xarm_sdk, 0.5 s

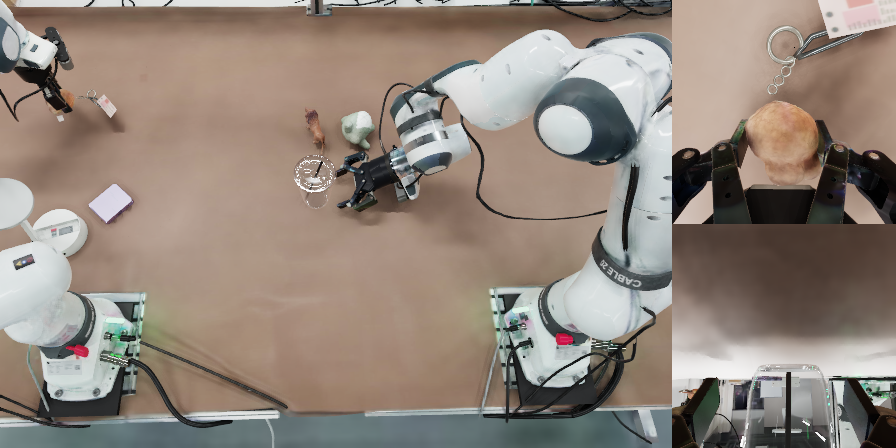R 336 -46 22, -11 85 -52, -99 -13 0, 85. L 600 683 66, 0 -1 -100, -88 -48 0, 58. Camera -157 -17 1035, 37 -2 -93, -3 -100 1
right.set_servo_cartesian([335.6, -45.9, 21.6, 179.7, 58.8, -82.6])
right.set_gripper_position(850)
left.set_servo_cartesian([600.4, 682.7, 65.6, 179.9, -0.3, -61.2])
left.set_gripper_position(582)

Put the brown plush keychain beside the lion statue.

right.set_servo_cartesian([335.6, -45.6, 21.6, 179.7, 58.8, -82.7])
left.set_servo_cartesian([578.8, 570.4, 107.6, 179.8, -0.1, -49.7])
left.set_gripper_position(194)
